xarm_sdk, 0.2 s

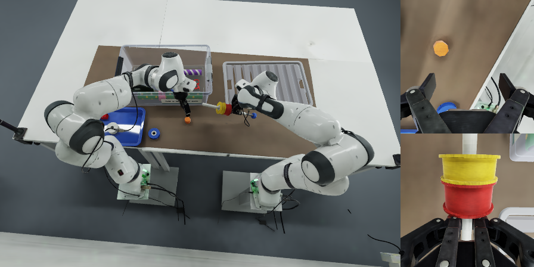R 363 -151 134, -4 40 -92, 99 12 1, 16. L 315 108 171, -27 -17 -95, -84 -44 32, 88. Camera -240 -4 1171, 39 2 -92, 7 -100 1
right.set_servo_cartesian([363.1, -150.7, 133.9, 179.2, -23.4, 97.1])
right.set_gripper_position(158)
left.set_servo_cartesian([315.2, 108.2, 171.3, 161.1, -1.2, -61.6])
left.set_gripper_position(843)

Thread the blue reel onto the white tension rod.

right.set_servo_cartesian([363.1, -150.9, 133.9, 179.2, -23.4, 97.1])
right.set_gripper_position(4)
left.set_servo_cartesian([290.6, 180.8, 126.8, 169.0, 13.8, -59.7])
left.set_gripper_position(850)
